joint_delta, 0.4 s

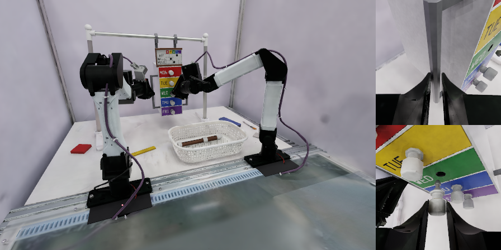R joints 52 93 64 15 43 45, 373 13 239, 97 13 -18, 1 -82 -57, 22. L joints -12 94 53 42 35 1, 450 117 235, 69 -72 2, -72 -69 -2, 12. Camera -499 243 456, 86 -30 -40, -33 -94 0

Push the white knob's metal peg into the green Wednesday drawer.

R490520524508505501478 L500500500500500500488
